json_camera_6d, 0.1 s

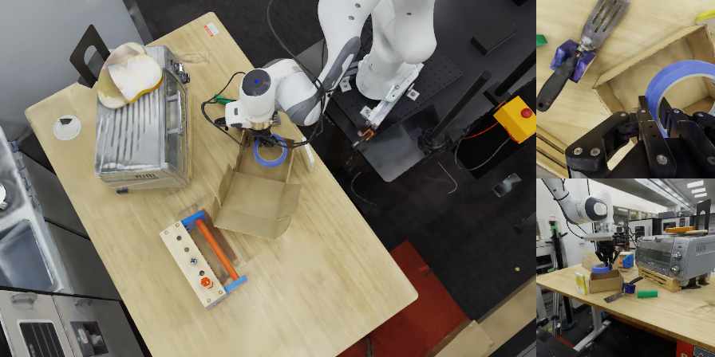R -26 -116 1399, 1 32 95, 74 64 -22, 15. Camera 1414, 0 -31 -95
{"arm": {"position": [-0.026, -0.116, 1.399], "rotation": [0.677, -0.700, 0.227, 0.736, 0.638, -0.224], "gripper": 0.015}}

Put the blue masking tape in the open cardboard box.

{"arm": {"position": [-0.036, -0.113, 1.405], "rotation": [0.681, -0.697, 0.226, 0.733, 0.648, -0.209], "gripper": 0.000}}
